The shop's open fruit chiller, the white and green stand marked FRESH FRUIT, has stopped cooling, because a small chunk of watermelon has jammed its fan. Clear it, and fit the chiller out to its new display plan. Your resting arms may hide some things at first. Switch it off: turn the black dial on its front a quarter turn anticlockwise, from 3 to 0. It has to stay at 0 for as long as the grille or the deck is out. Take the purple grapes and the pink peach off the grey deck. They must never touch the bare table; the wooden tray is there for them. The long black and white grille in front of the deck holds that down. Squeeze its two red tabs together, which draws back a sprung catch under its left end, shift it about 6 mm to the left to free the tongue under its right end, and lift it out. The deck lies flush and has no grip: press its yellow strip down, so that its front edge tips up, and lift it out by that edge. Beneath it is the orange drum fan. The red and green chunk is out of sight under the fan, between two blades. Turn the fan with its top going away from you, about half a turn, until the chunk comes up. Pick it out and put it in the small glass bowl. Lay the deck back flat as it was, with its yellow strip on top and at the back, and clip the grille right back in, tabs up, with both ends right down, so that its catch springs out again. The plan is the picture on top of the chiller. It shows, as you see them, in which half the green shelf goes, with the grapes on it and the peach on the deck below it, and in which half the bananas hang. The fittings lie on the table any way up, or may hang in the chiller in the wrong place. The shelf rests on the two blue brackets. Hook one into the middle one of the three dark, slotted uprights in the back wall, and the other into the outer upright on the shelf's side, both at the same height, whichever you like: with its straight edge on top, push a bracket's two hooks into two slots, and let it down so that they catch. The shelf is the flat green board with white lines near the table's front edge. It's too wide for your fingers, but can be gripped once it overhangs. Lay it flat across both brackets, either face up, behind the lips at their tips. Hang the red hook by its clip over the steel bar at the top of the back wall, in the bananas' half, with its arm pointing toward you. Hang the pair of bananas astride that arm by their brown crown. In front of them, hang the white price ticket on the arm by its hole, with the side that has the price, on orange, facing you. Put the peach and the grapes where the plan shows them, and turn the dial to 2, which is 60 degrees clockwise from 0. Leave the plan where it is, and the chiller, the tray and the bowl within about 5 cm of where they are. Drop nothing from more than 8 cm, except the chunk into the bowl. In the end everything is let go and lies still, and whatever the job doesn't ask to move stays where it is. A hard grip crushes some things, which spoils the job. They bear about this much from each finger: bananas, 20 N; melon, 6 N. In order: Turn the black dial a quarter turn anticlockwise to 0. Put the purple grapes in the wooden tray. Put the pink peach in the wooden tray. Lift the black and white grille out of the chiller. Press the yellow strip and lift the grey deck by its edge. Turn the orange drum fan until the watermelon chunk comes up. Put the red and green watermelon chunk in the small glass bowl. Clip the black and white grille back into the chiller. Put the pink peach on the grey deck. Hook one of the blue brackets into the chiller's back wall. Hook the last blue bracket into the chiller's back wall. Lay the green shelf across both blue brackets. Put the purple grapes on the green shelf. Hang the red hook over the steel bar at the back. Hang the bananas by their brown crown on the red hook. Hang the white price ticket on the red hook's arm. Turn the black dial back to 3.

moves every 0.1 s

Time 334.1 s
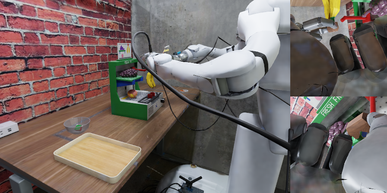C517 R512536537409514540540499592036e661519573 L515536500520569569435456562075e559521358

R492498503
R492498503
R495498503
R498499502
R499499500
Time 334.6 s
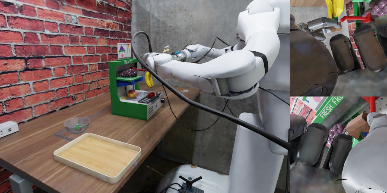C517 R510536538409514540540500592036e659520573 L515536500520569569435456562076e559521358

hold
hold
R499498501
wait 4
R497499504
R494498509
R487498511
R481499510
R478500510
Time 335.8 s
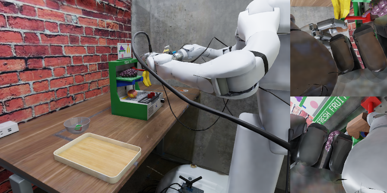C517 R504536542409514540540499592036e654521573 L515536500520569569435456562076e559521358

R478500510
R478500510
R478500509
R486500506
R488501505
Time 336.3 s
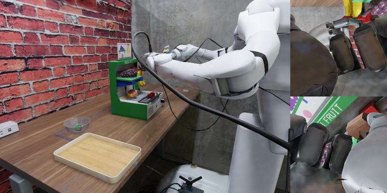C517 R495536546409514540540499592036e646523572 L515536500520569569435456562076e559521358

R487502505
R487501506e489497502
R491499504e492496502
R494502503
R495505502
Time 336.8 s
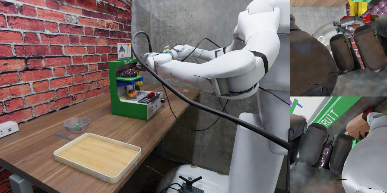C517 R491536548409514540540499592036e642523573 L515536500520569569435456562076e559521358

R495507501
R497504501
R499504500
R499506500
R500507499
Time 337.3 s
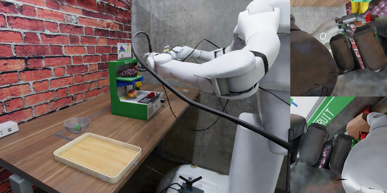C517 R489538549409513540540499592036e641524572 L515536500520569569435456562076e559521358

R501505499
R501504499
R501503499
R501503499
R501503500
R501503500
R501502500
R500502500
R500502500
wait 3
R500501500500500500519
R500501500500500500519
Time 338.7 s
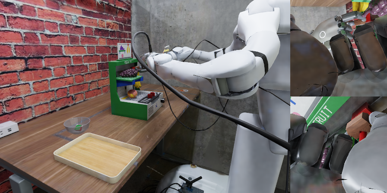C517 R489539548409514540540500592041e641524572 L515536500520569569435456562076e559521358

R500500500500500500509
R500497500
R500497500
R500497500
R500498500
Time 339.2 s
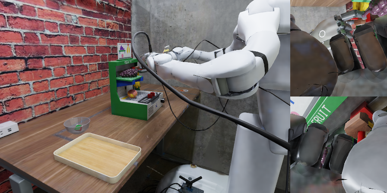C517 R489540549409514540540499592049e641524572 L515536500520569569435456562076e559521358

R507497496
R514498494
R515499493
R509500496
R507500497
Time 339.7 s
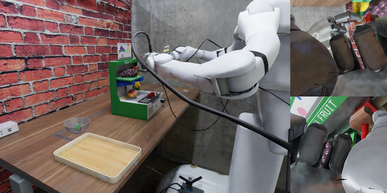C517 R494539546409514540540499592049e645523572 L515536500520569569435456562076e559521358

R508500498
R508500497
R507499497
R507499497
R508500497
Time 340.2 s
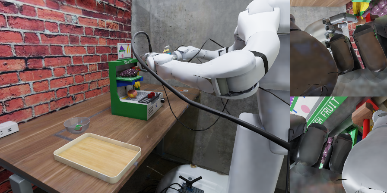C517 R497538545409514540540500592049e648522573 L515536500520569569435456562076e559521358

R506500498
R503501499
hold
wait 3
R514498495500500500506
R528496489500500500506
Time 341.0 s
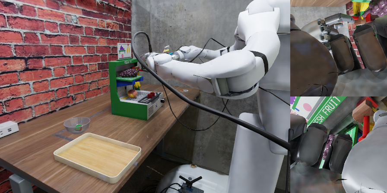C517 R502538543409514540540499592053e652521573 L515536500520569569435456562076e559521358

R522498489
R522501494499501500500
R528501498497504500500
R530506506492508500500
R526510515488512500500
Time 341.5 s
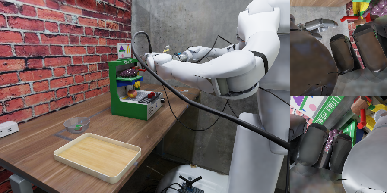C517 R515538543413516546548507588054e664516573 L515536500520569569435456562076e559521358

R524514522487514500500
R523514521486514500500
R523514522486515500500
R523513522486515500500
R523512522486514500507
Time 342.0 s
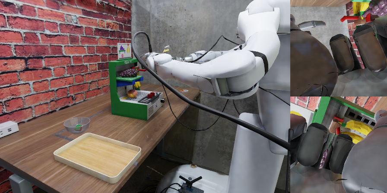C517 R526543555427528562568527568056e676517568 L515536500520569569435456562076e559521358

R523512523486514500507
R523512523486515500500
R523512522486515501500
R522511522487514501500
R522512523486514500500
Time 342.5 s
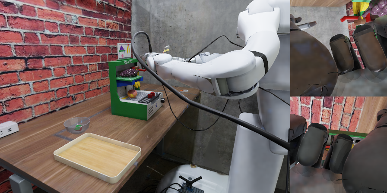C517 R537548566443543570582541540060e685521561 L515536500520569569435456562076e559521358

R522511523486514500500
R522509523487515501500
R521509522487515501506
R520510522486515501506e508505489
R520509522486515501500e507504491
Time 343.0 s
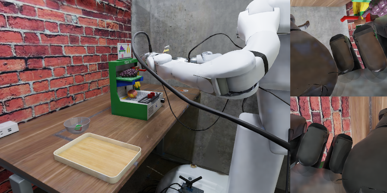C517 R548553577462560570587548507065e690526554 L515536500520569569435456562076e559521358

R520509522487514501500
R520508521487514501500
R520508522486515501500
R519508522486515501500
R519507523487515501500
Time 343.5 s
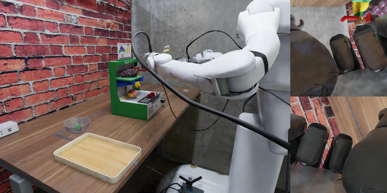C517 R558559588478576561584546473065e692530548 L515536500520569569435456562076e559521358

R520506525488514502500
R522508528487514502500
R515506519492509501500
R515506519492510500500
R519509522489513500500
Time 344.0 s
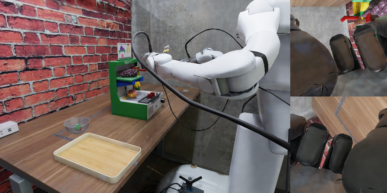C517 R566562596487585551577541451065e692532545 L515536500520569569435456562076e559521358

R522508528487515501500
R522508528487515502500e496503501
R521507528487515502500e494502503
R521508528487515501500
R520507527488515501500
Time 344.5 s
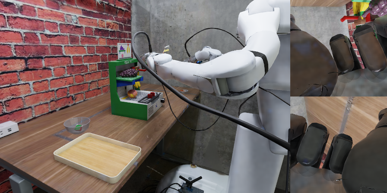C517 R579568609498596529558525423065e689535545 L515536500520569569435456562076e559521358

R520507527487516501500
R520507527487516502500
R520506528487515502500
R519506525488514501500
R515504522490512501500
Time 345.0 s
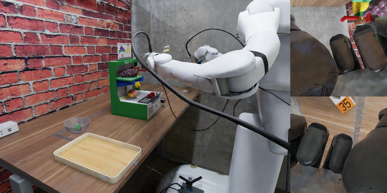C517 R589572620501600508538507408065e683537548 L515536500520569569435456562076e559521358

R511503517493509502500e496493512
R506502511496505501500e501491510
R507503509497504500500
R507504508495505500500
R507502509496505500500
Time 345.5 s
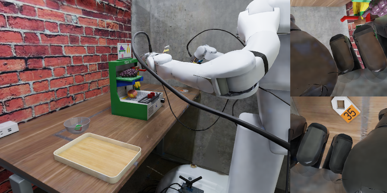C517 R593574626500600498527498404065e682534551 L515536500520569569435456562076e559521358

R505500508497504501500e500492508
R504501507497504501500e502490509
R506503507497504500500
R506504506497504500500
R504502505497503500500
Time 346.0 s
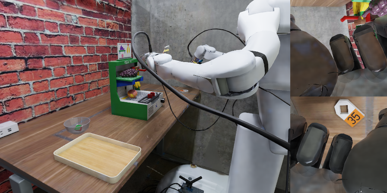C517 R596575628499600492521492402065e682532554 L515536500520569569435456562076e559521358

R501500504e501493506
R500499503e502494505
hold
R501502500
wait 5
R496513507502498500500
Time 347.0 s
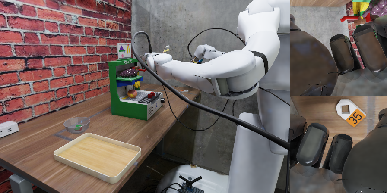C517 R595575630499600492520493402065e682531555 L515536500520569569435456562076e559521358

R491525514504496500500
R491532515503496499500
R491531515503496499500
R491528515503496500500
R492524513503496500500
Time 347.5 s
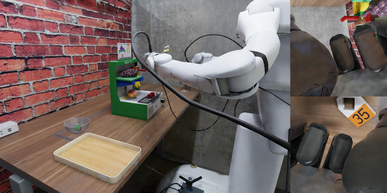C517 R592588637500600498527498404065e679533555 L515536500520569569435456562076e559521358

R494519510502497500500e495499504
R496510505e497498504
R498508503
R498509503
R498511502
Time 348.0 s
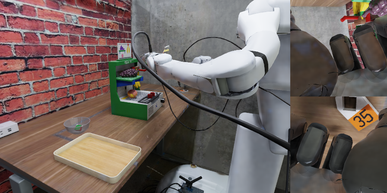C517 R590596640500600500530500405065e678533556 L515536500520569569435456562076e559521358

R498509501
R498507501
R499506501
R499507501
R498507502
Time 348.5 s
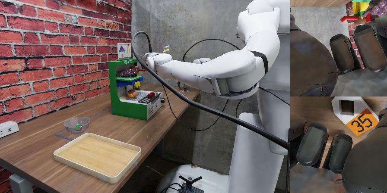C517 R590600640500600500530500405065e677534556 L515536500520569569435456562076e559521358

R498504501
hold
R499499501
R499498501
R499498501
hold
R499502500
R499505500
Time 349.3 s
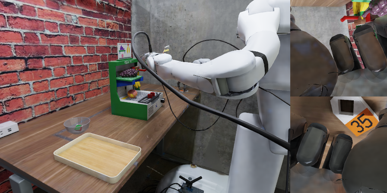C517 R589601640500600500530500405065e676534555 L515536500520569569435456562076e559521358

R500508500
R500509500
R501507500
R500505499
R500504500
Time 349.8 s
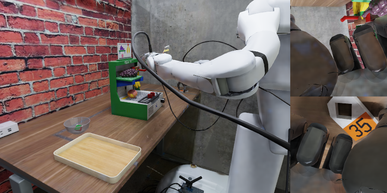C517 R589604640500600500530500405065e675535555 L515536500520569569435456562076e559521358

R500504499
R500504500
R500500500
hold
hold
hold
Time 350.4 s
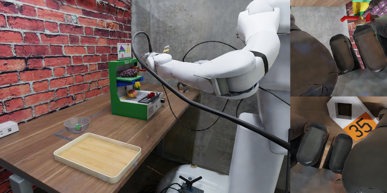C517 R589604641500600500530500404065e675535555 L515536500520569569435456562076e559521358

R500500500500500500460
R500500500500500500460
R500500500500500500460
R500500500500500500460
R500500500500500500460
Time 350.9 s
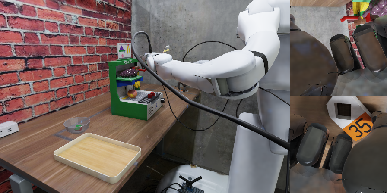C517 R589604641500600500530500405046e675535555 L515536500520569569435456562076e559521358

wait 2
R500489500
R500478500
R500470502
R500470502
R500482502
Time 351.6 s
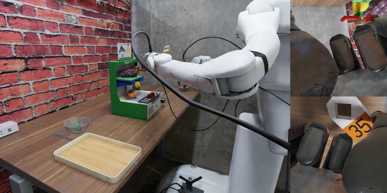C517 R589594640500600500530500405046e677533557 L515536500520569569435456562076e559521358

R500493502
hold
hold
R494495489506495500490
R486490477512489500490
R482490468514486499490
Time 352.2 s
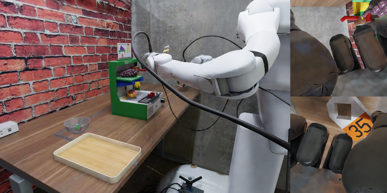C517 R585590636499599511539511408046e681532555 L515536500520569569435456562076e559521358

R483493466513486498490
R483493467513486499490
R483492468514486499490
R483492468514486498490e515490498
R482492467514485498490e512489501
